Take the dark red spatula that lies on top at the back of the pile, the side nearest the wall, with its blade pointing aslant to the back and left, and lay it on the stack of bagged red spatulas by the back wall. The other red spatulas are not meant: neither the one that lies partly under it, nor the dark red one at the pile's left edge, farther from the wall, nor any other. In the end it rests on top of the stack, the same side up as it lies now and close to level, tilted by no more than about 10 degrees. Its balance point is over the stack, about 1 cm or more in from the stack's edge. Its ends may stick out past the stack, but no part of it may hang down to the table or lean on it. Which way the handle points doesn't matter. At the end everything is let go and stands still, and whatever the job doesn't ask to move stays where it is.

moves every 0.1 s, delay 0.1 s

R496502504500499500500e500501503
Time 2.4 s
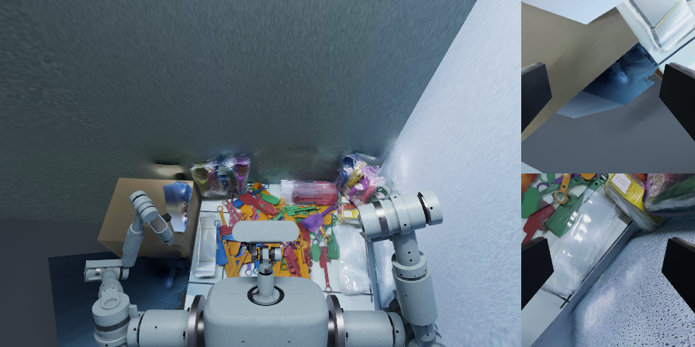C559 R603792365500596529579483558088e574639314 L398802362499600499571500429088e365793325

R484510513501494500500e502506511 L499498501
R468519526502488500500e504512522 L499498501
R450528536502484501500e506519532
R431536543504481502500e507527540
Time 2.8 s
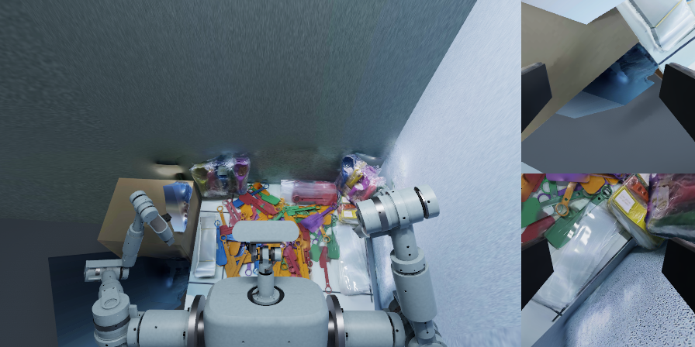C559 R594797374498595531572480566088e575643320 L398802362499600499571500429088e365793325

R413541544505480504500e508535546
R398542542506481506500e508542549
R389539538507484507500e508549548
R380535533507487509500e508558548
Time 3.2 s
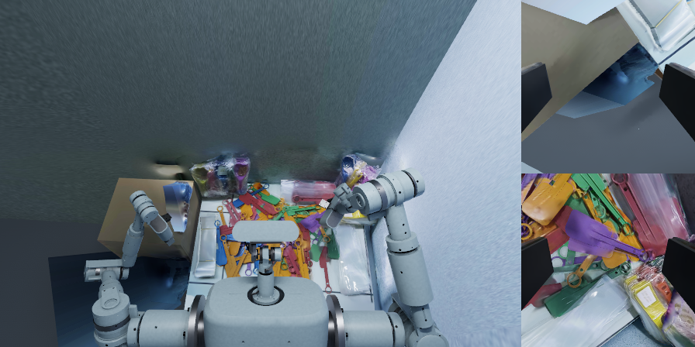C559 R556813393483591538552476582088e578658338 L398802362499600499571500429088e365793325

R383528529505493510500e508564545
R390520526504496510500e507568539
R407516524502501509500e507571533
R423514524499505507500e506573527
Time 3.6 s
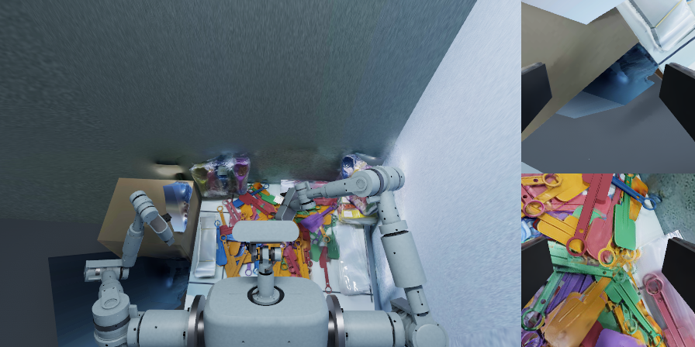C559 R509824407469585543547474585088e581685356 L398802362499600499571500429088e365793325

R444515521495508505500e505572520
R464519517492510504500e505567513
R480523514489511503500e504564507
R492526510488510501500e503557503
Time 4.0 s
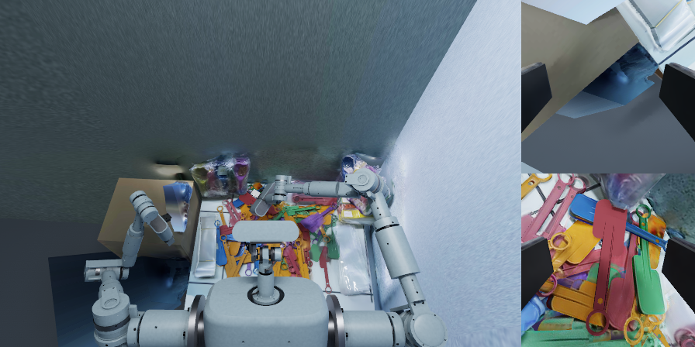C559 R488831415469586540558484580088e582713363 L398802362499600499571500429088e365793325

R500527505488509501500e502549500
R504525500489507501500e502539498
R506519499491505500500e502529497
R504512500495503500500e501517498
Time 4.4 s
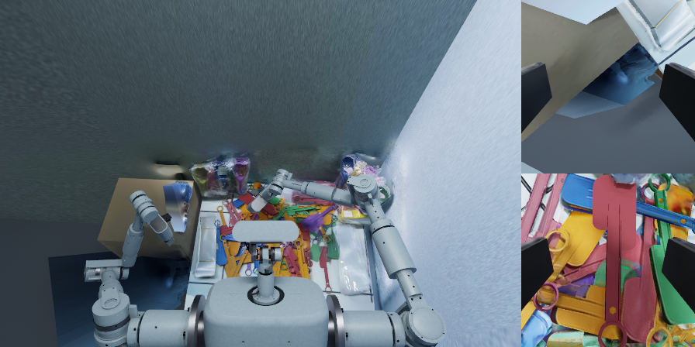C559 R488841416473592528567497574088e583732364 L398802362499600499571500429088e365793325

R501504501e500506499
hold
R500500502
R500500502
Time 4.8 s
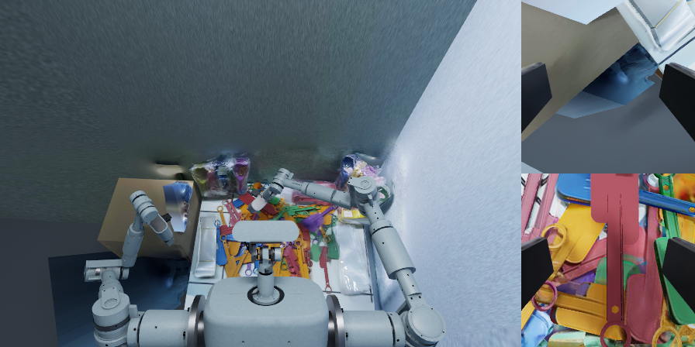C559 R489843416473593526568500573088e584736363 L398802362499600499571500429088e365793325

hold
R501502503500500500460
R501503504500499500460
R500503505500500500460
R500503504500500500479
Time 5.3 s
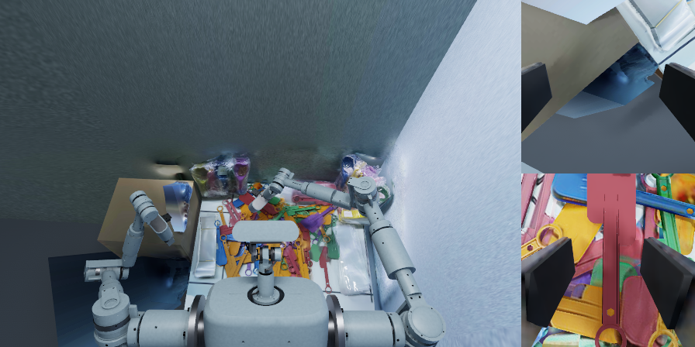C559 R489843418473593526568499573046e583736363 L398802362499600499571500429088e365793325

R500502503500500500492
R500502503
R500502503
R500502502
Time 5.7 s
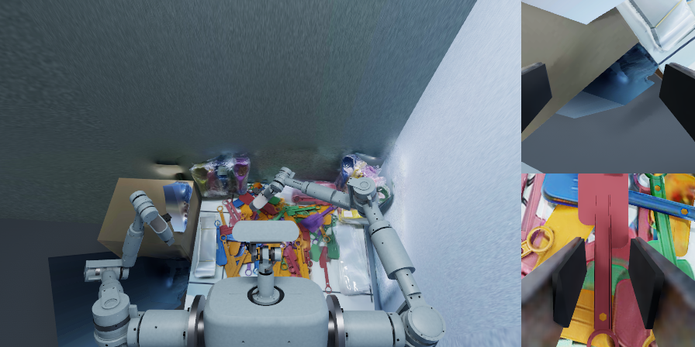C559 R490844419474593526569499573033e583738363 L398802362499600499571500429088e365793325

R500502501e502508499
R500502501e502508499
R499503500
R500502500
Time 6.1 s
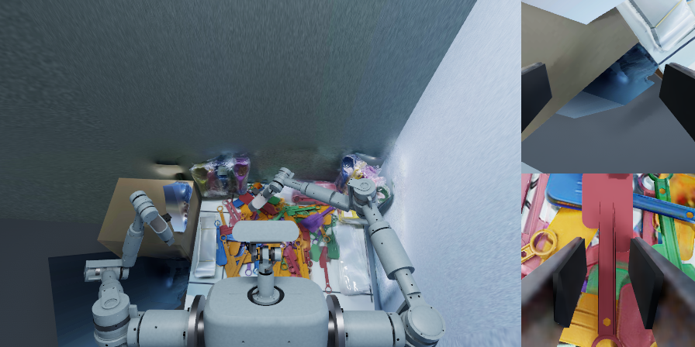C559 R489845419473593525568500573033e583740362 L398802362499600499571500429088e365793325

R500502501
R500502501
R500502500
R500503500
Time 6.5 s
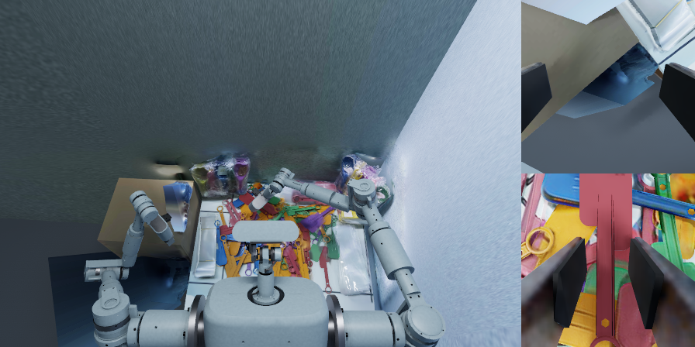C559 R489846419473593525568500573033e583741362 L398802362499600499571500429088e365793325

R500503500
R500502500
R500502501
R500502501e502507499
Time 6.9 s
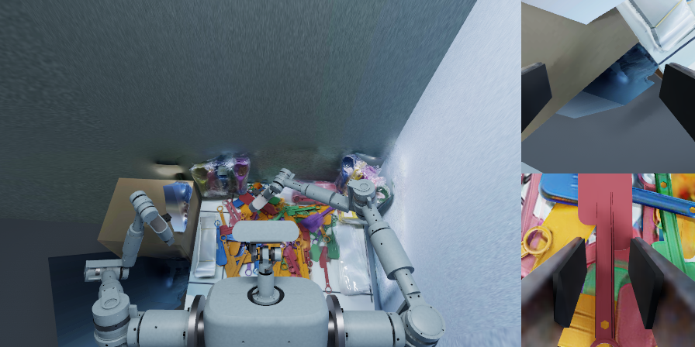C559 R489847419473593525569500573033e583741362 L398802362499600499571500429088e365793325

Re503507499
hold
hold
hold
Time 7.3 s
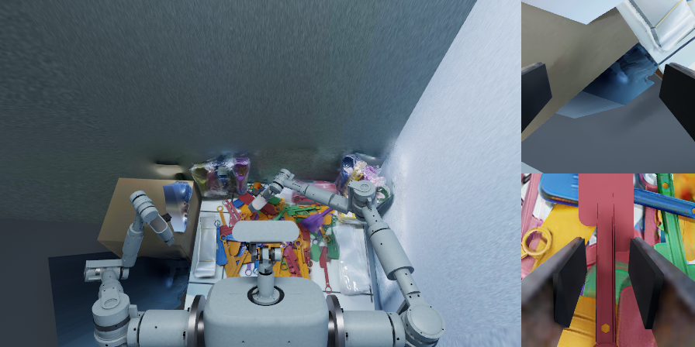C559 R489847419473593525568500573033e583743362 L398802362499600499571500429088e365793325

hold
R501505498
R501510497
R501511498
R500509500
R500505500
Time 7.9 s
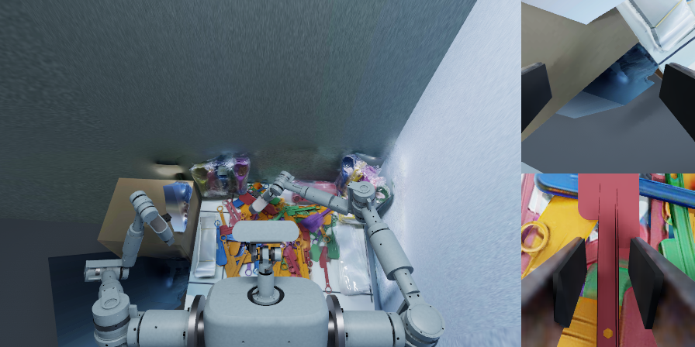C559 R489851419473593525568500573033e583745361 L398802362499600499571500429088e365793325

R501503500
R500501500500499500468
R500500500500499500468
R500500500500500500485
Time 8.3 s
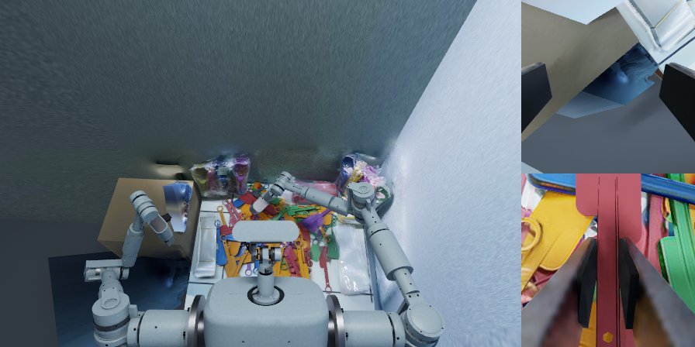C559 R490852419473593525568500573016e583746361 L398802362499600499571500429088e365793325

R500500500500500500487
R499500500500500500487
R500500500500500500487
R502497499
R503493497499500499490
R506493494
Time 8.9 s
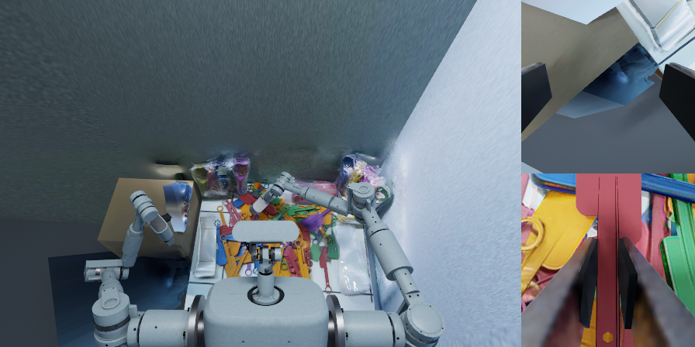C559 R490852418473593525568500574015e583746361 L398802362499600499571500429088e365793325

R508494493
R509496493499500499490e512500501
R511491493500501500490e516496502
R511486492502502502490
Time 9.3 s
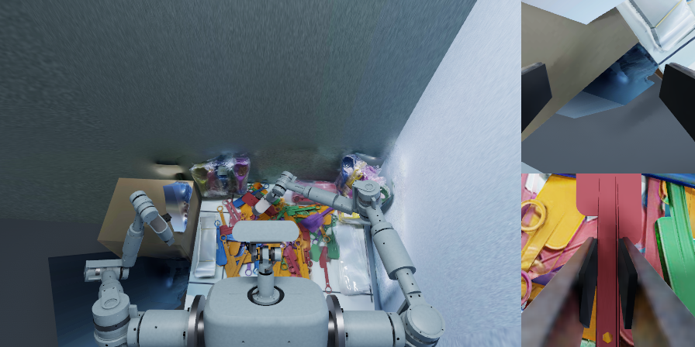C559 R493849415474594524568500573015e588743362 L398802362499600499571500429088e365793325

R514482493503508503490
R517478498505515504490
R515477502506516504490
R512477505507516504490
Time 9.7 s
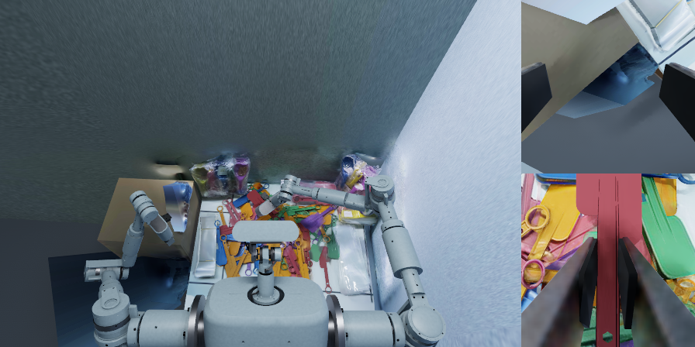C559 R499841413474591533579500561015e596736364 L398802362499600499571500429088e365793325

R506486504504509502490
R501496501
hold
hold
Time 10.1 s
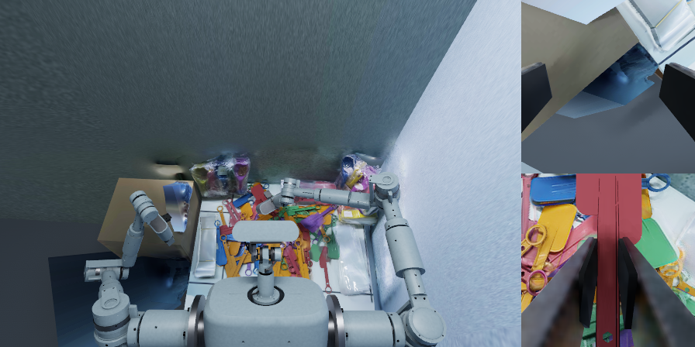C559 R501836413476588540586500552015e598732364 L398802362499600499571500429088e365793325

hold
R506500500500506500490
R511500500500513500490
R512499501500514500490
R512499501500514500490
R511500502500513500490
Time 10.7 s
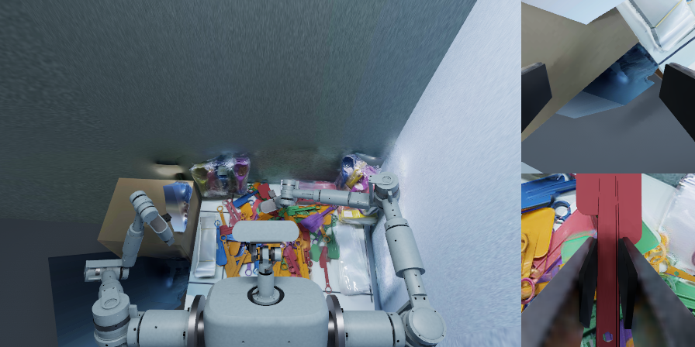C559 R507837415484589544594500534015e598731364 L398802362499600499571500429088e365793325

R511500502500512500490
R512500502500513500490
R511500501500512500490
R511500502500512500490
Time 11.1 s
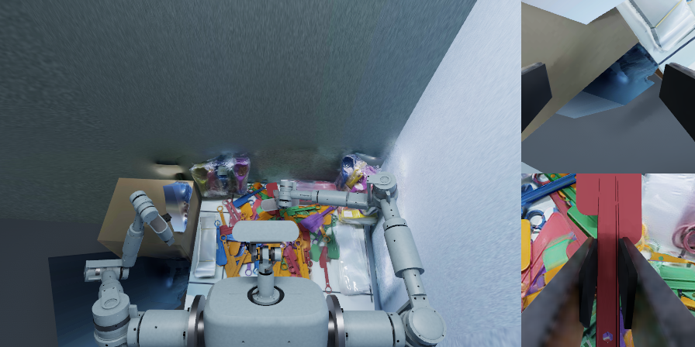C559 R512837415493589546599499515015e596731364 L398802362499600499571500429088e365793325

R511500503500512500490
R511500502500512500490
R511500502500511500490
R511500503500511500490
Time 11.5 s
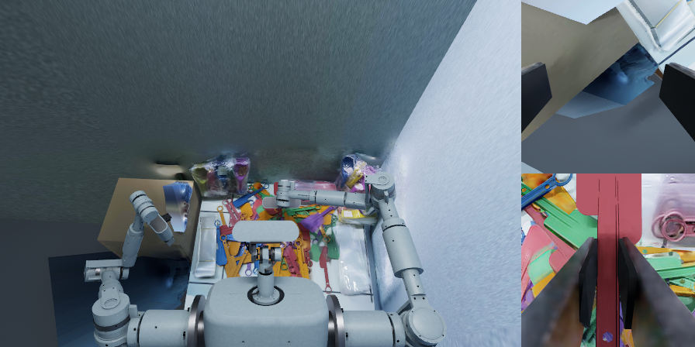C559 R518836416502588547600499497015e595731364 L398802362499600499571500429088e365793325

R512500504500511500490
R511501503500510500490
R511501503500511500490
R511501503500510500490
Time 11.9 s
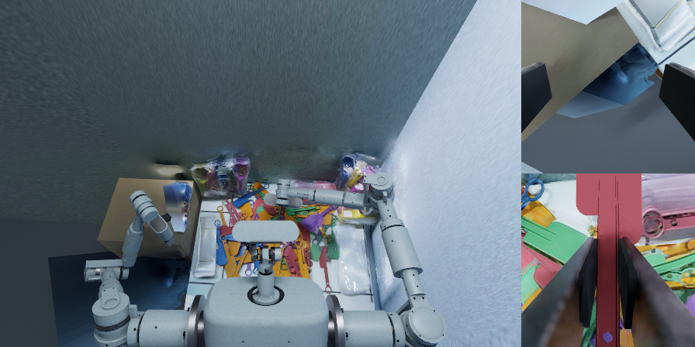C559 R523836418510588546598499481015e594732364 L398802362499600499571500429088e365793325

R511500503500510500490
R512500504500510500490
R511501504500510500490
R511501504500510500490
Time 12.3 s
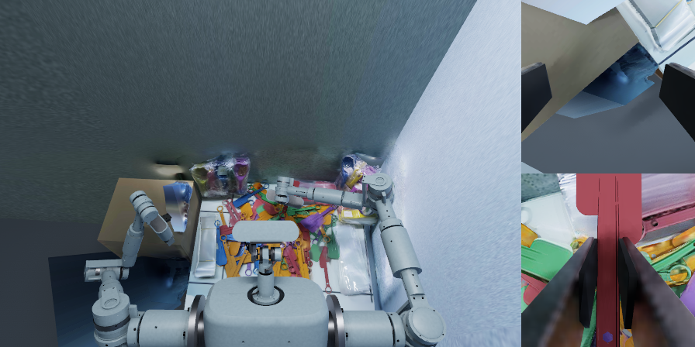C559 R528836419517588544594499466015e593733364 L398802362499600499571500429088e365793325

R511501504500510500490
R511501504500510500490
R511501503500509500490
R511501504500509500490
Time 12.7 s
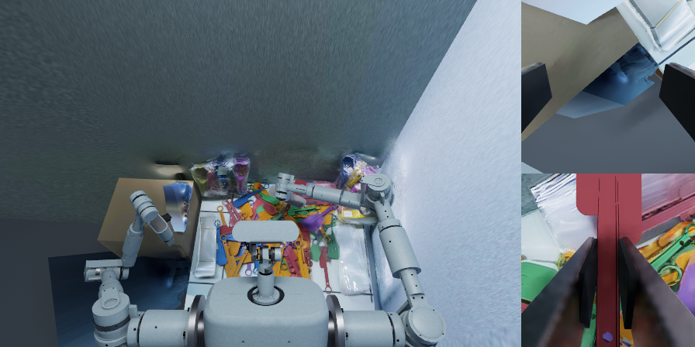C559 R533837421523588541588499452015e592734364 L398802362499600499571500429088e365793325

R511502504500509500490
R511502504500509500490
R511501504500509500490
R510501504500509500490
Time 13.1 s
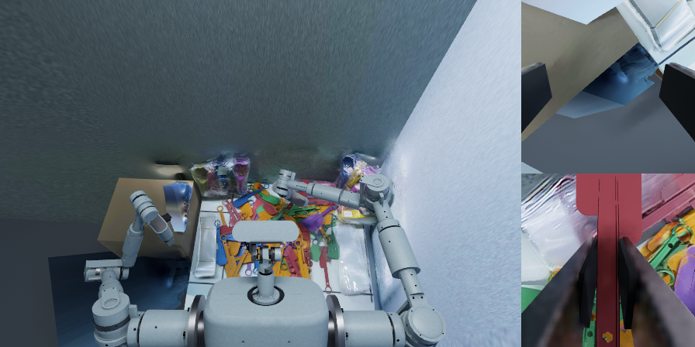C559 R538837423529588538580499440015e591735364 L398802362499600499571500429088e365793325

R511502505500509500490
R510503504500508500490
R511503504500508500490
R510502504500508501490
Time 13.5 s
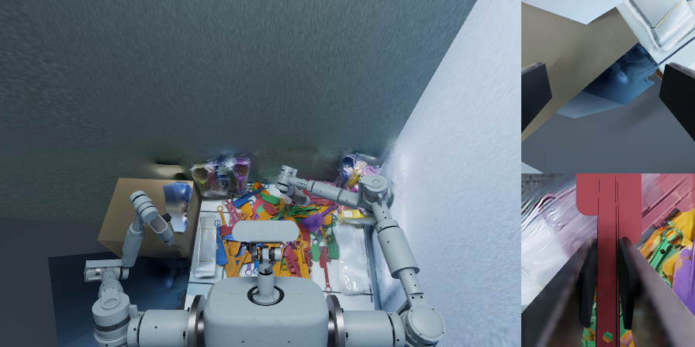C559 R543838425534588534572499431015e590737364 L398802362499600499571500429088e365793325

R510502505500508500490
R511503505500508500490
R510504504500508500490
R511504504500508500490
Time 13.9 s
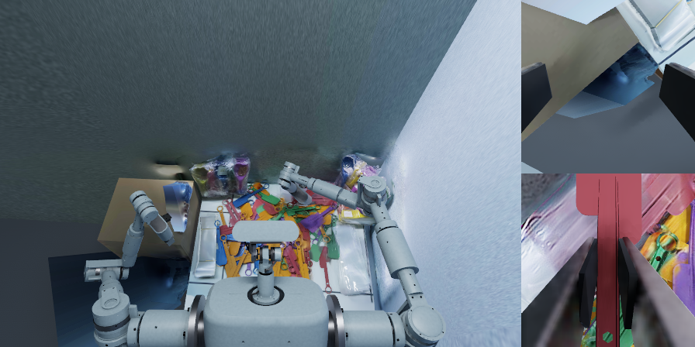C559 R547839427537588530563500422015e589738363 L398802362499600499571500429088e365793325

R510503504500507500490
R510504505500507500490
R510505505500507500490
R510505504500507500490
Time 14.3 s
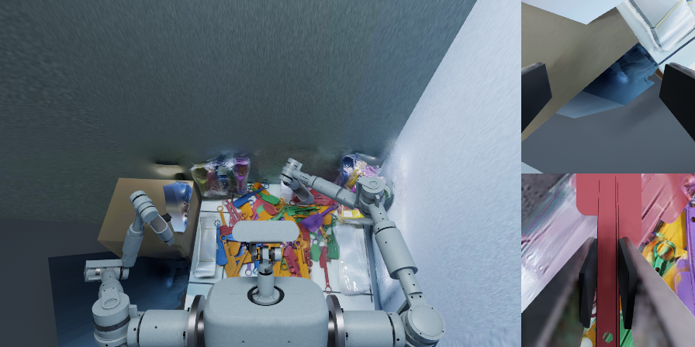C559 R552841429540588526554500416015e587740363 L398802362499600499571500429088e365793325

R509506504500507500490
R508507504500507500490
R508507503500506500490
R506509502499504500490
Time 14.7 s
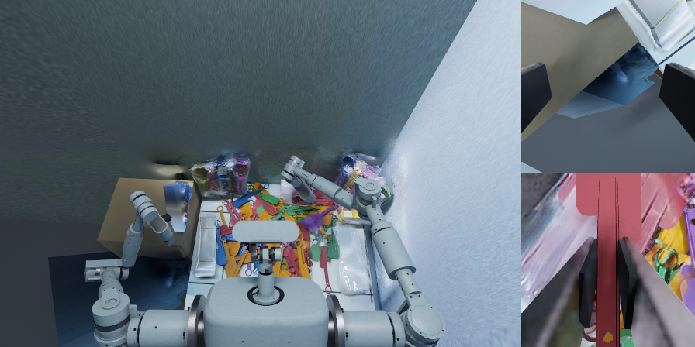C559 R556843431543588521545500411015e585742362 L398802362499600499571500429088e365793325

R505511502499503500490
R502510500
R500507500
R499505500
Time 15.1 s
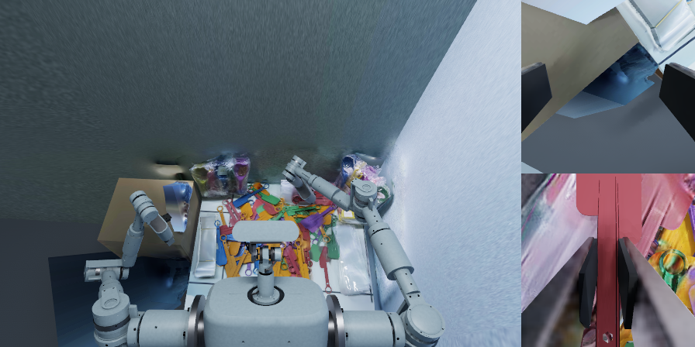C559 R557847431544588519541499409015e583744361 L398802362499600499571500429088e365793325

R500503499e502506499
R500501499500500500521e503505499
R498501499500500501521
R500500500500500500511
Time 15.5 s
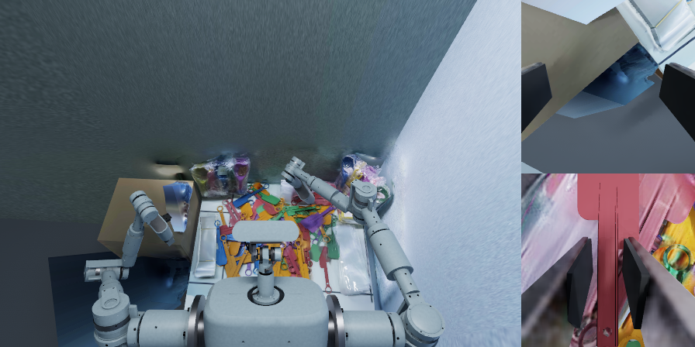C559 R557848431543588519541500409029e582746361 L398802362499600499571500429088e365793325

hold
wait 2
R500495500
R500490500
R497481497500500500515
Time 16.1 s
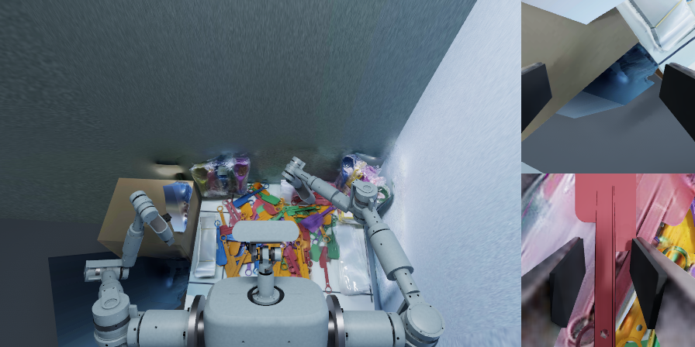C559 R557847431544588519542499409035e583745361 L398802362499600499571500429088e365793325

R495472494500500500515
R493467492501500501540
R493465491501500500538
R494469492500500500522
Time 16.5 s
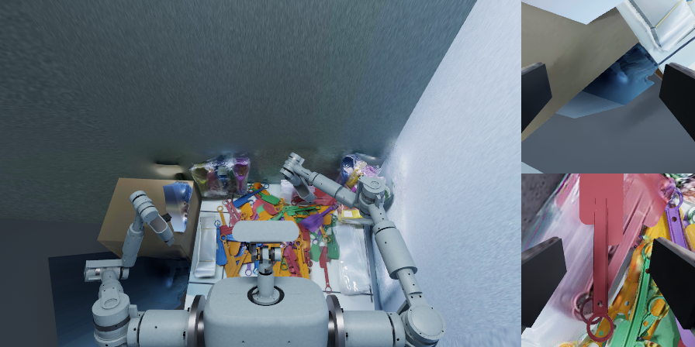C559 R554835428543588519541499409077e587739363 L398802362499600499571500429088e365793325

R494475494
R497485497
R499496500
hold
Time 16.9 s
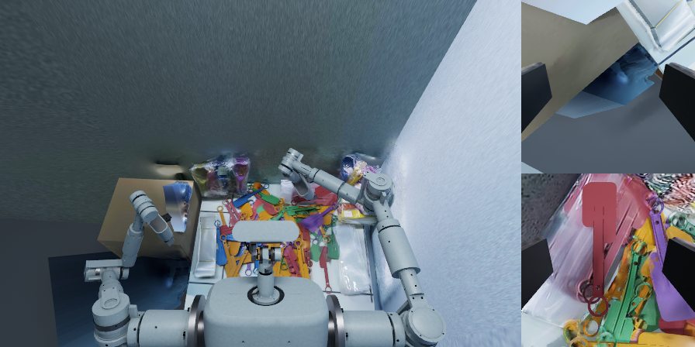C559 R553827425543588519541499409089e589734364 L398802362499600499571500429088e365793325

hold
hold
hold
hold
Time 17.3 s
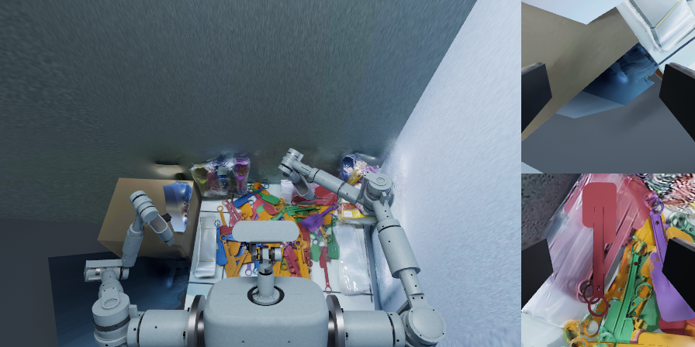C559 R553827425543588519541499409089e589734364 L398802362499600499571500429088e365793325

hold
hold
hold
hold
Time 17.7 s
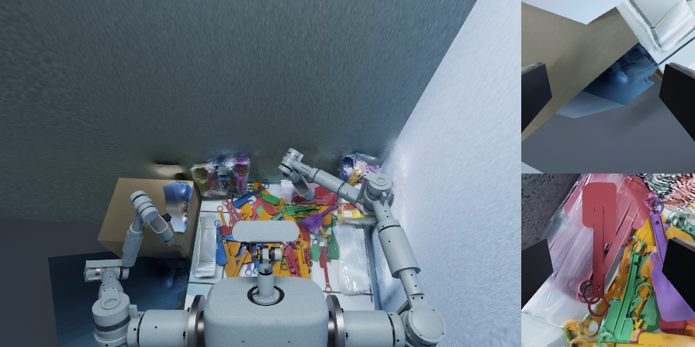C559 R553827425543588519541499409089e589734364 L398802362499600499571500429088e365793325

hold
hold
hold
hold
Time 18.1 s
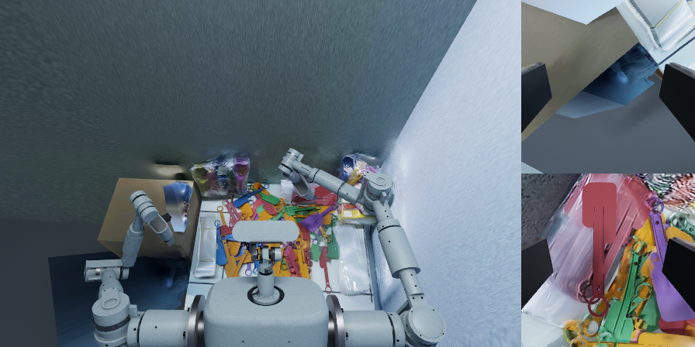C559 R553827425543588519541499409089e589734364 L398802362499600499571500429088e365793325

done
